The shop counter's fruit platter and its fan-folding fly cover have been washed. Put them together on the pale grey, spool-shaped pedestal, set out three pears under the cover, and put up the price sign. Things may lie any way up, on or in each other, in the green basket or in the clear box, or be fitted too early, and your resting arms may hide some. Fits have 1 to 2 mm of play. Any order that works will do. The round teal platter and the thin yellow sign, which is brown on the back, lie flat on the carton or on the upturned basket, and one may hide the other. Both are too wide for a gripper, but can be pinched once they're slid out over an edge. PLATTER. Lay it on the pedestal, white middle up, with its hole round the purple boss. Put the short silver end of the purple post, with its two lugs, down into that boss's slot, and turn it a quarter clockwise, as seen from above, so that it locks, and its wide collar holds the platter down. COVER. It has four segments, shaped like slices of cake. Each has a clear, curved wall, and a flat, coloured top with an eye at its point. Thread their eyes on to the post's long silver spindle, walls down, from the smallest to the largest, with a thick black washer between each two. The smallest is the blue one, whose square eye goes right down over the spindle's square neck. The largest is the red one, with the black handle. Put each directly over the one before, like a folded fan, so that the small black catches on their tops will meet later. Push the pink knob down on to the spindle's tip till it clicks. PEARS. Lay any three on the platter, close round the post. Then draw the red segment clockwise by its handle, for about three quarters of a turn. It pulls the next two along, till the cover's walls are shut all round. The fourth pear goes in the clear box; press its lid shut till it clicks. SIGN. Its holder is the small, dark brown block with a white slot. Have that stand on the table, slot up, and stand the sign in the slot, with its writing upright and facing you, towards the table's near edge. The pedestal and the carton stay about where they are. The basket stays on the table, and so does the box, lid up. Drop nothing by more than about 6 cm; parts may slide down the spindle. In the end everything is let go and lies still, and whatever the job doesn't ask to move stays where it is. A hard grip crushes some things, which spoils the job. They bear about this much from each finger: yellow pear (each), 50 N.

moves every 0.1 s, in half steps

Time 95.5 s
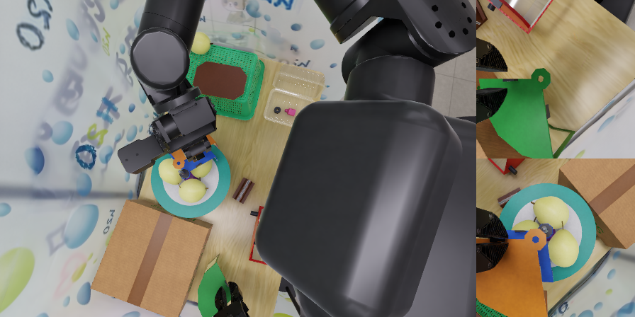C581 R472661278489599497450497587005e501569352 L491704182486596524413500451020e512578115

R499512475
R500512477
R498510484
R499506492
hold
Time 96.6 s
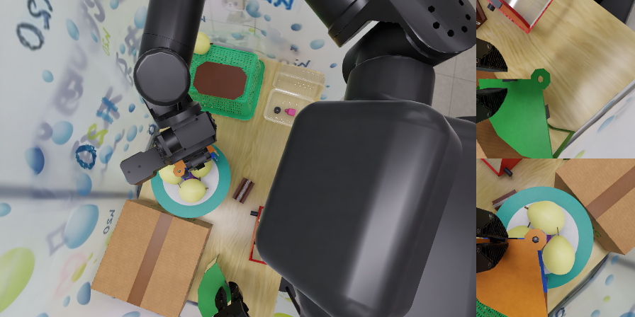C581 R472664274488599497450497587005e498571349 L491704182486596524413500451020e512578115

R502512499
R500510500
R500506500
hold
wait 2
R500518500498500501496
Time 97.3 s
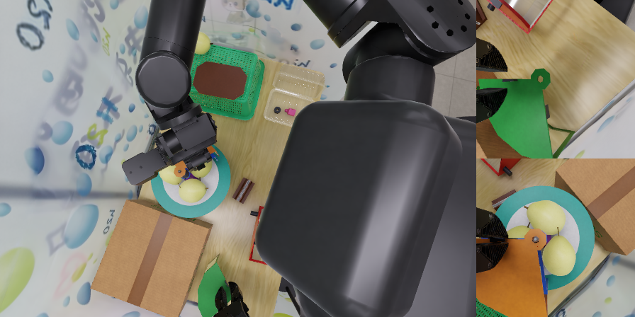C581 R472666274489599497450497587005e498572349 L491704182486596524413500451020e512578115

R500532500
R505540502496500500496
R503540501
R505540502496502500496
R504538500
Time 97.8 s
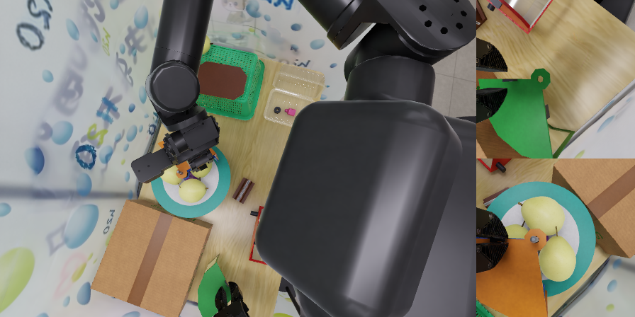C581 R472676274487599493450499587005e498578350 L491704182486596524413500451020e512578115

R505522502497500499518
R502508499500500500518
R500500500500500500515
R502500499499500498506
hold
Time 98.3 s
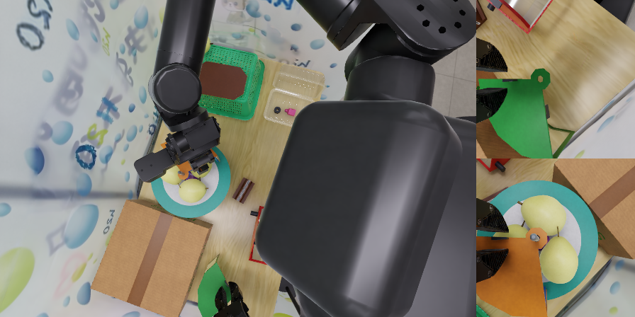C581 R472678274487599492450500587021e499580351 L491704182486596524413500451020e512578115

hold
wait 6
R500484500
R500468500
R498442501
R499424503
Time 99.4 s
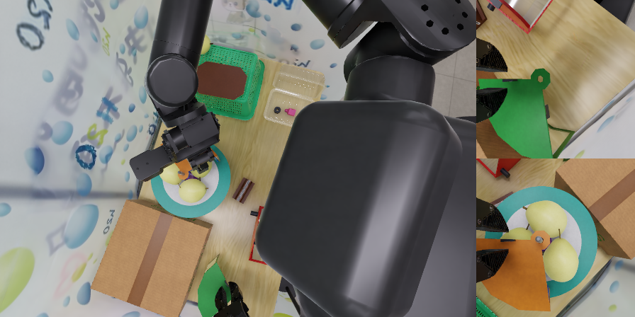C581 R473670274489599492451501587021e500577352 L491704182486596524413500451020e512578115

R519446506500494504500
R545476507498492507500
R587526510496486506500e543544541
R607560513496482506500e554572546
R627580508496482500508
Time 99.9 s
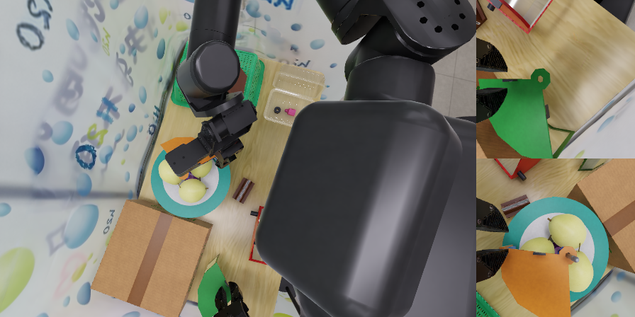C581 R486671277482598489442499582021e509580359 L491704182486596524413500451020e512578115

R622584507497482499508
R621590510499482498510
R619594509499482496506
R619596509500482494507
R617598510500480494505e560576505
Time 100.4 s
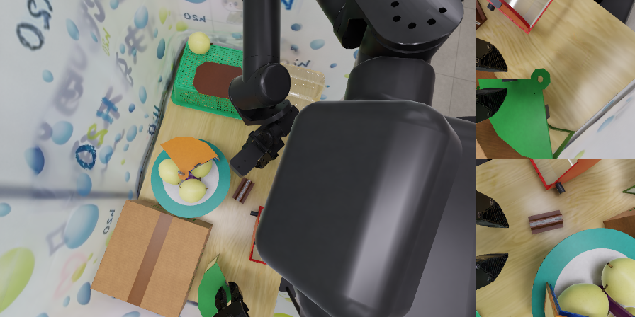C581 R514696280482597485428497569034e521599364 L491704182486596524413500451020e512578115

R615600510500480494507e561572503
R614602513502482493505
R611602512502478493505
R609600510502478493500
R609600512502478493500
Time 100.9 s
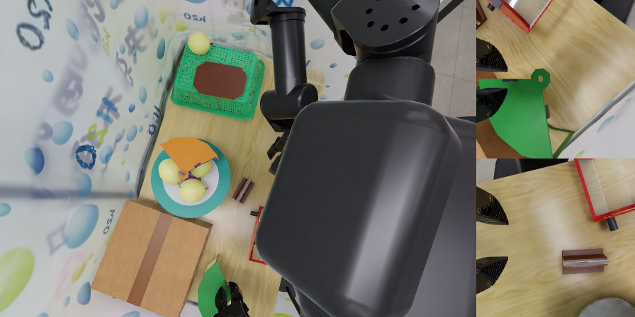C581 R539722282486597482415498553041e531614362 L491704182486596524413500451020e512578115

R609600512500476494500e535556478
R590578511500480496500e532544482
R571554507500486496500
R536526499499494498500
R515508501
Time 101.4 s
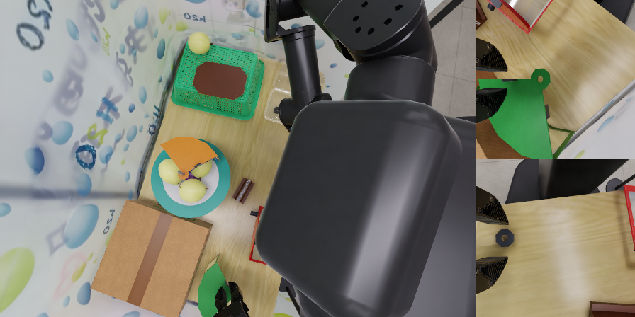C581 R555737285491598481409500542041e536622358 L491704182486596524413500451020e512578115

R503500497
hold
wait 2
R500518496
R502534493
R500536494
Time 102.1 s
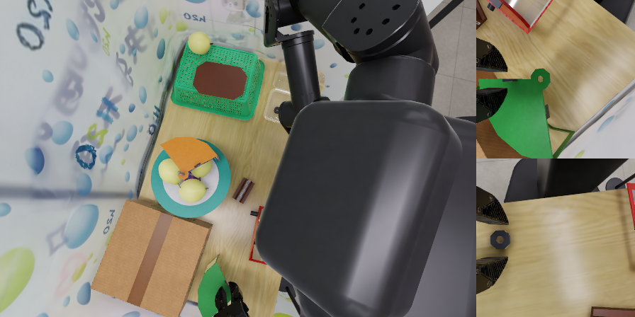C581 R555741284491598481409500542041e536625357 L491704182486596524413500451020e512578115

R500532496
R499518498500498500460
R502506499500498500460
R500500500500500500500
R500500500500500500506
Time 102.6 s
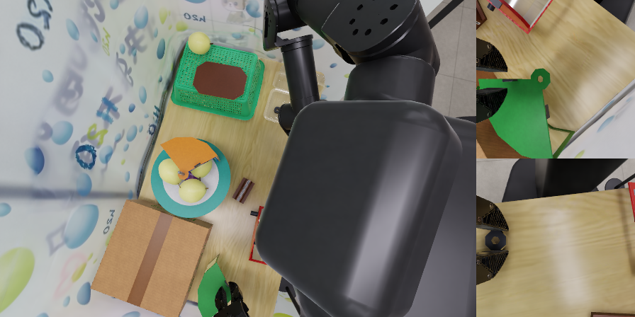C581 R555743282491598480409500542025e535626355 L491704182486596524413500451020e512578115

R501500502500500500506
R500500500500500500505
hold
hold
hold
hold
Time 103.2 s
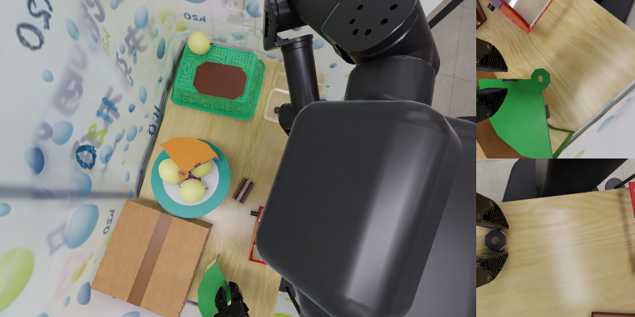C581 R555743283491598480409500542030e535626355 L491704182486596524413500451020e512578115

R500500500500500500470
R500500500500500500470
R500500500500500500476
R500500500500500500476
R500500500500500500476
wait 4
R498484501
R498470501
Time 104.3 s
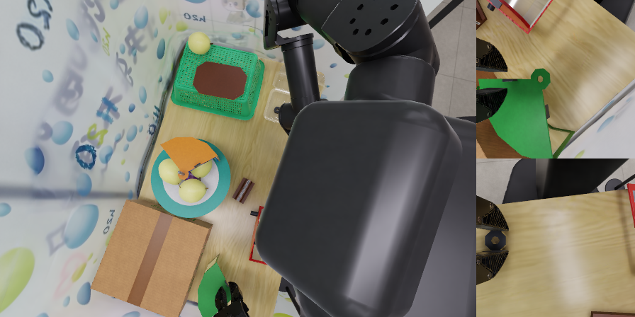C581 R555741282491598480409500542025e535625356 L491704182486596524413500451020e512578115

R468436501500502500490
R442410500502504499490
R411398495501506504490
R400396495501506504490e489448528
R393396495501506504490e488452524
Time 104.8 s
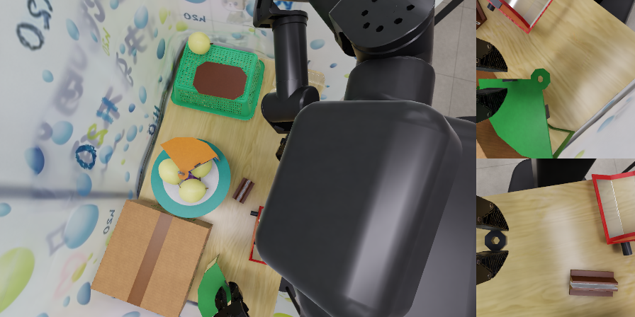C581 R541718283493598484411502546025e532614362 L491704182486596524413500451020e512578115

R391394494500508506490
R389396495500508506490
R389398495500506506490
R385400494500506506490
R386400494500508506490
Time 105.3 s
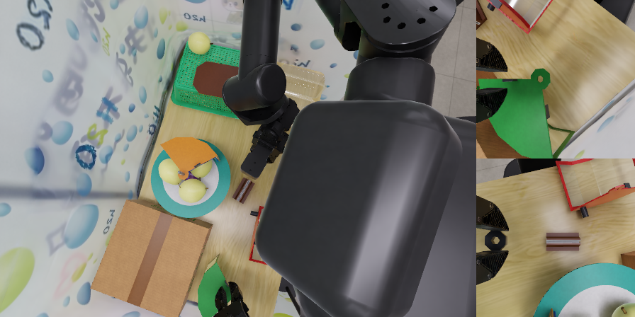C581 R517692281493599484415503553025e521600364 L491704182486596524413500451020e512578115

R382402493501508508490e452444490
R382404493503508507490e452444486
R380406487500510506490
R379408486500512506490
R378414482500514506490
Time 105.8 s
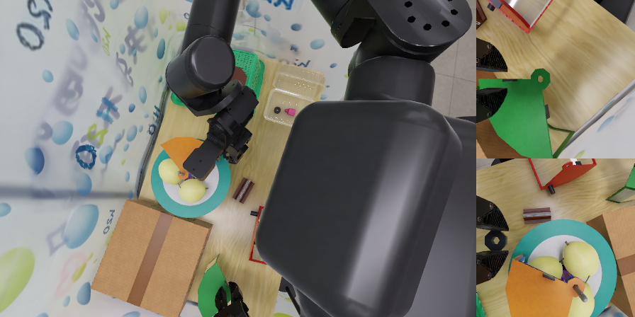C581 R490668278491599485421502561025e509585359 L491704182486596524413500451020e512578115

R375422479498516507490
R375446470496518508490
R377468463496520508490
R427496472497512503490
R468512484e483520483
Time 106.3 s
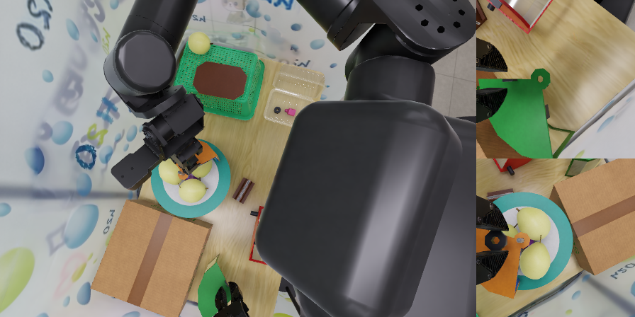C581 R465660271484598485429500571025e499578351 L491704182486596524413500451020e512578115

R495514493e493520492
R501506497
hold
hold
R489506489
R480512480
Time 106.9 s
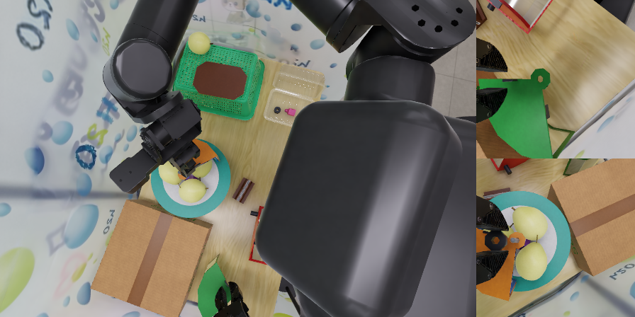C581 R464661270485598484429500571025e497581349 L491704182486596524413500451020e512578115

R481512479
R486512486
R493508492
R499504498
hold
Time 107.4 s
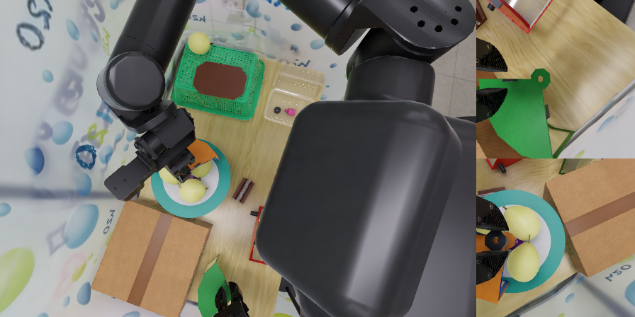C581 R461663266485598484429500570025e495582346 L491704182486596524413500451020e512578115

hold
R500504500
R500508500
R500510500
R500510500
R500510500
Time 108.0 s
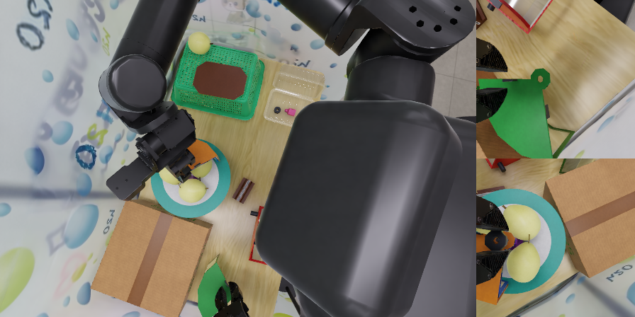C581 R461665266485598484429500570025e495583346 L491704182486596524413500451020e512578115

R502510499
R502510499
R500510500
R500506500
hold
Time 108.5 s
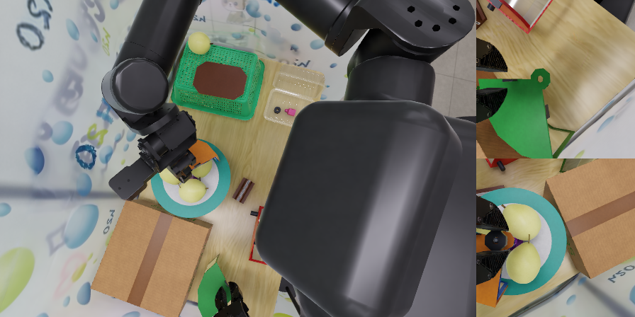C581 R461667266485598484429500571025e495585346 L491704182486596524413500451020e512578115

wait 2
R499522498
R499542498
R504550500501502497490
R504550499
R504530499500500500516
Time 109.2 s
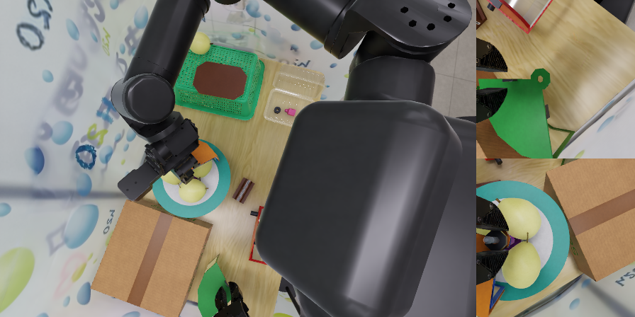C581 R461677266485598485429500571026e495590345 L491704182486596524413500451020e512578115

R504510499500500500516
R500498500500500500513
R500498500500500500505
hold
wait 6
L497518503
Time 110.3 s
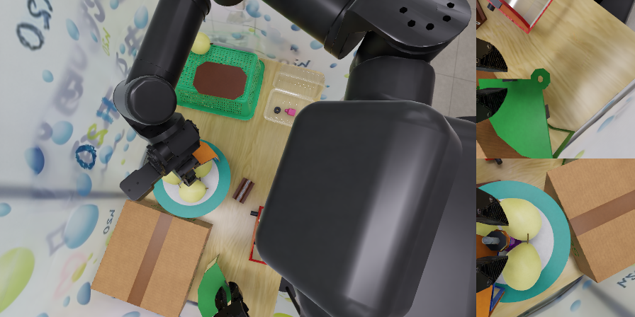C581 R461678266485598485429500571039e495591345 L491704182486596524413500451020e512579115

L496536506
L498538507
L501532504
L503518501499498498480
L504506499499498498480
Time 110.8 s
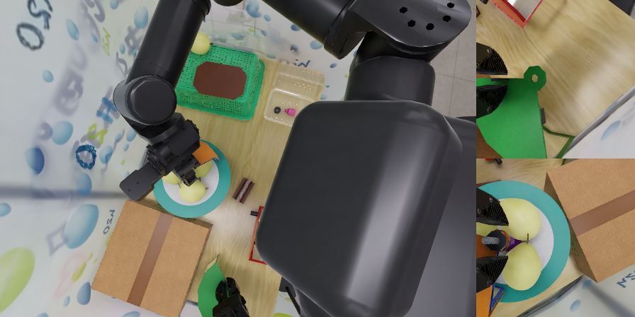C581 R461677266485598485429500571039e495590345 L490711183486596524413500451008e507584116

L502502499500500500488
hold
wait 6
R500484500 L502486499
R500468500 L502470499
R496444501 L498440505
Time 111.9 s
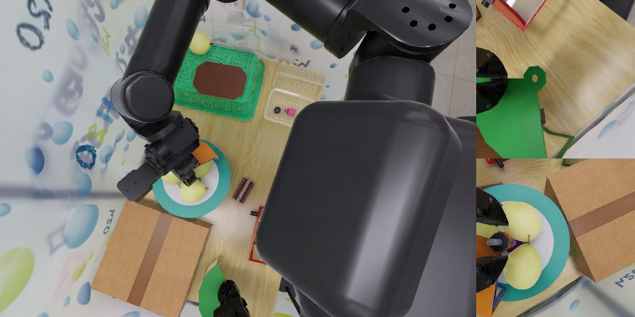C581 R462674266485598485429500571039e495589345 L491709183487596523413500451004e508582116

R499428503 L492416514504502500496
R516442520499514498500 L490404519510504503496
R536464540497526493500 L487402518508504504496
R567506565495540487500 L490402519508504504496e552424508
R583532578492550484500 L488402524510504505496e551420515
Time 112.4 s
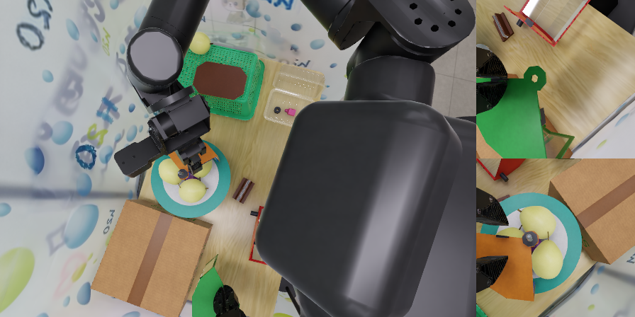C581 R471664276488598485448506585039e506583356 L490683187488594530412504453004e524565115

R600556580493550481500e623550584 L492412524511508502496
R598562579494550483500e630548569 L490422529513510501496
R599570570494546485500 L485416544518514504496
R592574570497544486500 L482406556523518504496
R594580567497542486500 L479400570526524505496e527456522
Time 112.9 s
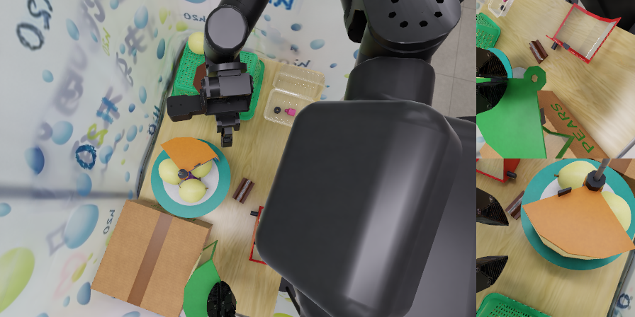C581 R493681296492599485489514598039e538591371 L489660199493588548407511466004e535553119

R590582569500542487500 L476396579528530507496e506468515
R592586564502540489500 L482404588528538507496
R590588562502538489500 L477410592527542509496
R592590562502538489500 L475414603525548510496
R587594566504536492500 L474420608520554514496e356576481
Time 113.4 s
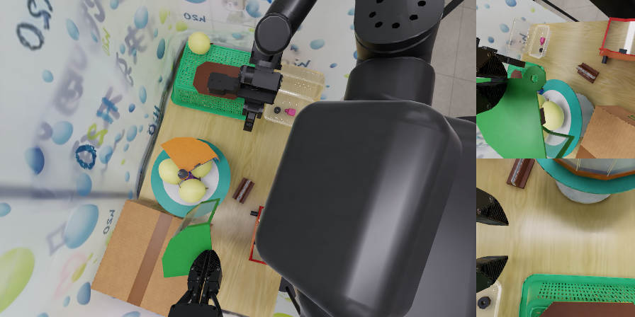C581 R512702313493599489524512596039e560591373 L485637223512574566401511506004e520561119

R590594564505534492500 L475430614515558516496e307632504
R591594566507534491500 L478438617511560517496
R589594565508532493500 L477444626506560521496
R591594566510532492500 L475450633498562524496e278638694
R583582556508526493500 L478466641489566528496e308538717
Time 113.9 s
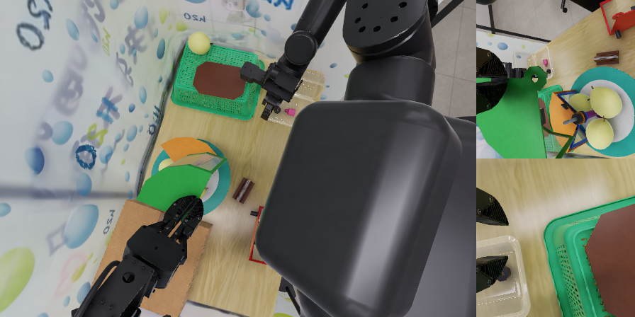C581 R531725329495600497552505585039e566592372 L479626252533577555417496556004e470596142

R575572551509522495500 L485488632481562529496e362458697
R556552541507516497500 L486530610473550530496
R547538527505512496500 L480558601471544532496
R525520514503506497500 L486594571475530524496
R512508504e509506496 L490618547480518516496e490486576
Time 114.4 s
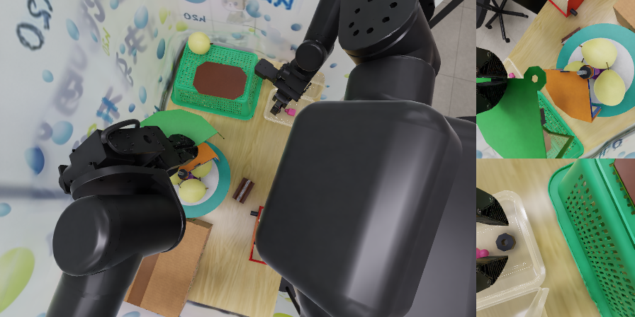C581 R540735337497600502561500579039e565596372 L475639278528593525446494584004e450587182

R504502500e512502498 L494624524486510509496e496504546
R508502504 L493618515490508508496
R508502504 L496582500495504504496
R505502502 L503548490
L498518494e500496494
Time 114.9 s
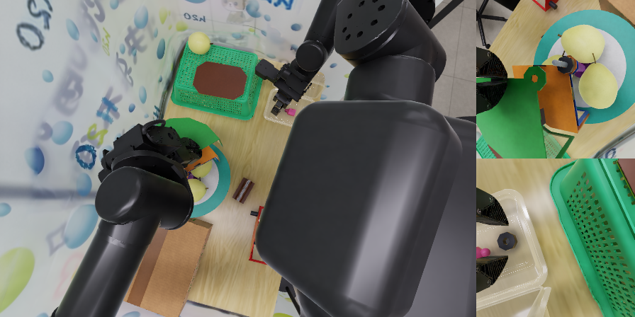C581 R541736337497600502561500579039e566597371 L474660280525595518450497587004e450590188

L501504497e498490501
L496498500
hold
hold
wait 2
L493500486
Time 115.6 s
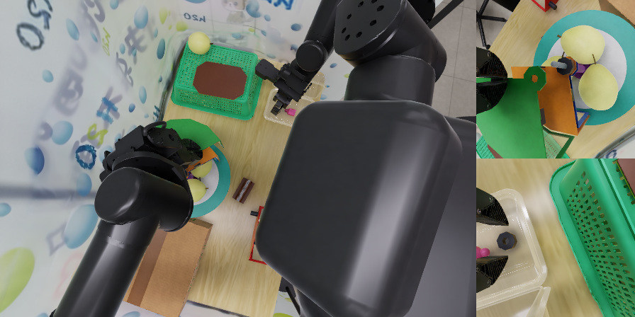C581 R541736337497600502561500579039e566597371 L474660279525595518451496587004e450589187

L488502468
L491508465
L496510474
L501506487e499488492
L502502495e498488501
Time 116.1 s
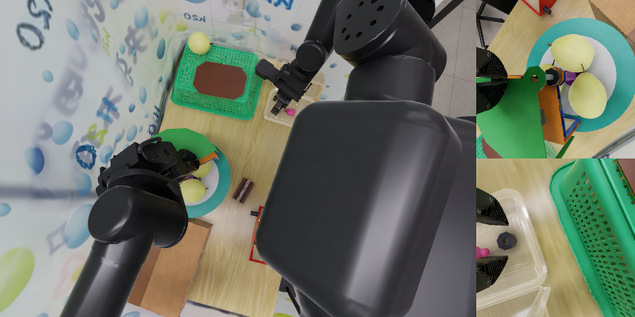C581 R541736337497600502561500579039e566597371 L472662273525595519450496587004e450588181

hold
hold
hold
L506500498
L504500499
hold
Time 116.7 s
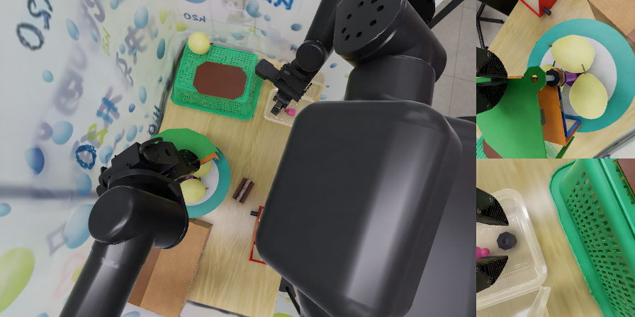C581 R541736337497600502561500579039e566597371 L472662273525595518451496587004e450587181

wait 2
L500506500
L500510500
L500512500
L500512500
L503512501
L503512501
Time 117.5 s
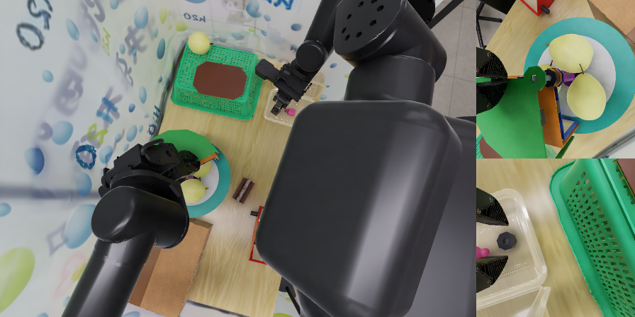C581 R541736337497600502561500579039e566597371 L472664273525595518450496587004e450588181

L502508499e498494505
L502504499e498492505
hold
hold
hold
L501516502496502501496
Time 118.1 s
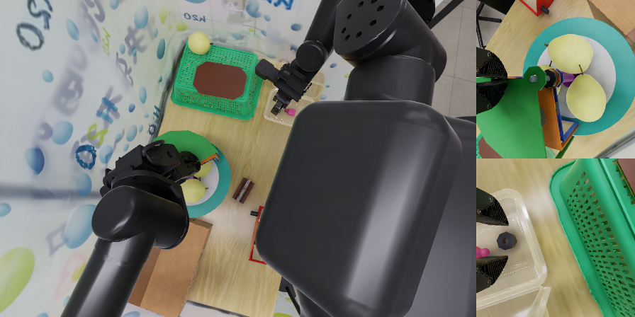C581 R541736337497600502561500579039e566597371 L472666273524595518451496587004e450587181

L499532503494502500496
L501540502494500500496
L502542499492500501496
L502526499496500500518
L500510500498500501518
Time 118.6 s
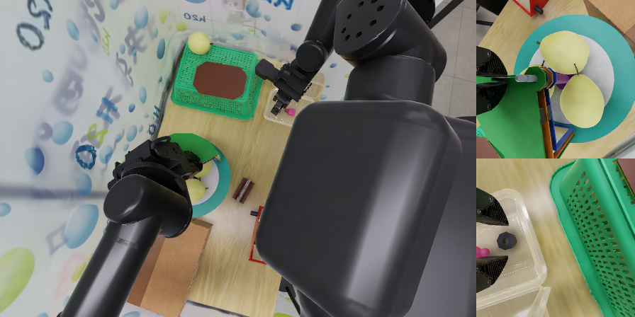C581 R541736337497600502561500579039e566597371 L472673274524596513451500587011e450589186

L499502498500500500515e499494503
L499502498500500500506
hold
hold
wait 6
R500504500500512500500
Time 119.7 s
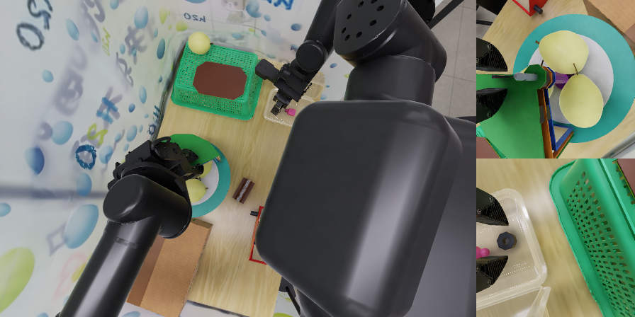C581 R541736337497600502561500579039e566597371 L472673273524596513451500587021e450589186

R500508500500522500500
R501512497500536500500
R501516497500548500500
R502522495498536501500
R502526495498522501500
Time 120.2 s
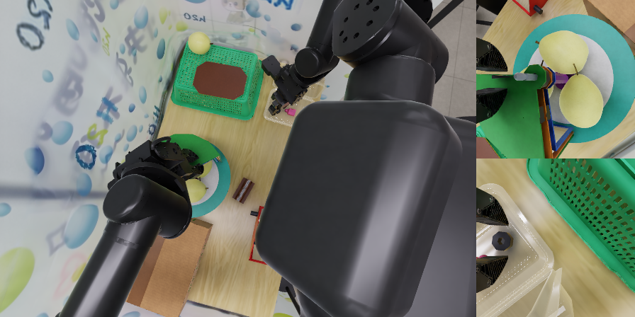C581 R541740337498600503584500554039e565601370 L472673273524596513451500587021e450589186

R502524499500512500500
R499518498
R500510500500500500461
R500504500500500500461
R502500499500500500472
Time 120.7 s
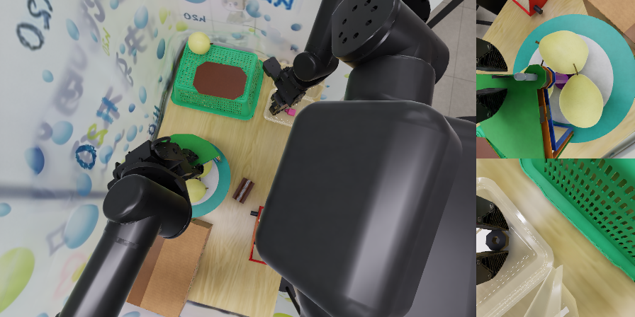C581 R541743337498600503586500551026e564604370 L472673273524596513451500587021e450589186

R501500497500500500475
R501500497500500500475
R501500497499500498475
hold
hold
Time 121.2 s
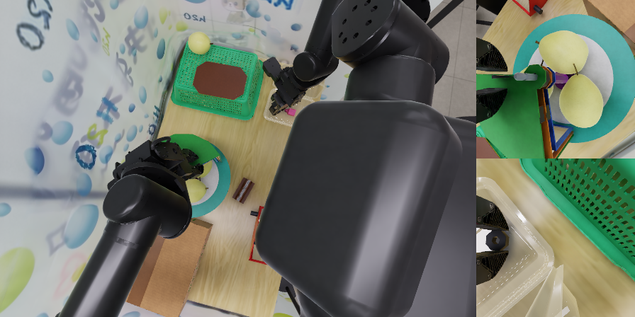C581 R541743337498600503586500551026e564604370 L472673273524596513451500587021e450589186

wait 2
R500484500 L500482500
R500470500 L500466500
R487446494501494502490 L500442496499498498500
R477428483501486502490 L502428489498496494500
R452416463501472502490 L521478454493480475500
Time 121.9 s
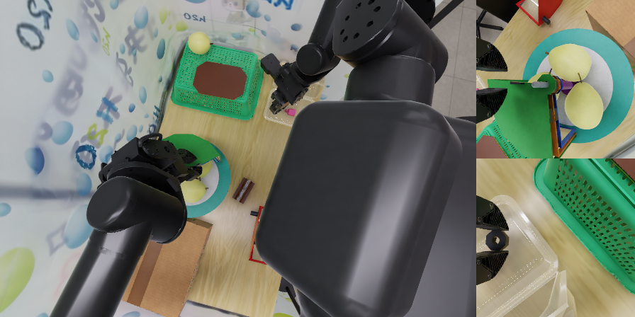C581 R539731334499600503581499559026e567597371 L473663270529595512448505585021e450585182

R432412449499460503490 L542534418486464458500
R418406441497456503490 L558568404482456451500
R418400445500454504490 L563570412482454453500
R414398442500454504490 L565570418482452458500
R416398442500454504490 L565566422483450460500
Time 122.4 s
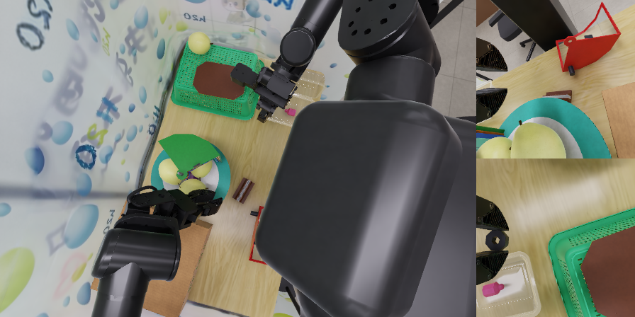C581 R523707319500600502550499587026e564591373 L487679247559579517427542554021e458599162

R411398439500452506490 L564560425481448462500
R411398439500452506490 L560560426478446463500
R410400438498452505490 L557558430477444466505
R408402438498450507490 L554558428476444471505
R404406438500448506490e393538482 L551558425472446472505
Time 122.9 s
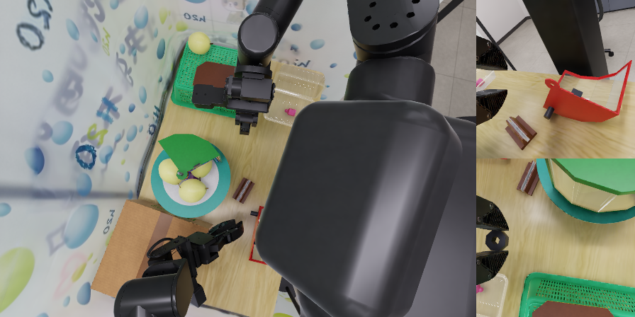C581 R504682303499600501506499600026e546595371 L502694228567565535430571504025e473608142

R403410436500448506490e378532471 L551558425470446473500
R400420428498446505490 L549560420467446476500
R401422430500444504490 L549564415466446477500
R395432426500442504490 L554566409462448478500
R392442423500440506490e352442414 L559568401460450479500
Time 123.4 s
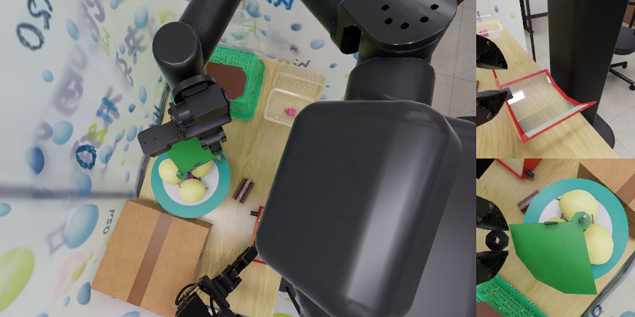C581 R482663283499600498454501589026e511598358 L514710207560565548457576451027e488607130

R396462424500442504490e369436402 L558570404461456481500
R399476431503444503490 L557574406463460482500
R437500457503470501490 L543560433474474488500
R471516479501494502490 L531546452483486494500
R492514496e494484496 L513522484494492496500
